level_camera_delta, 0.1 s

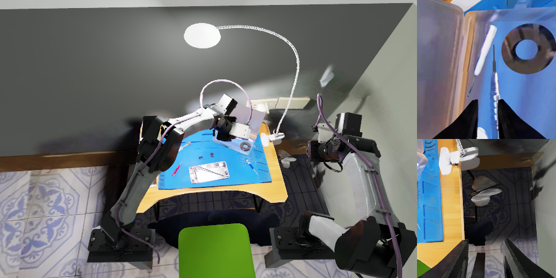R 386 715 438, -2 87 49, 100 1 3, 31. L 137 853 602, 51 83 22, -23 38 -90, 17. Camera 891, 2 83 56, 100 -3 0

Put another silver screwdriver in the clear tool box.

R500500500500500500499 L488442502503493499499
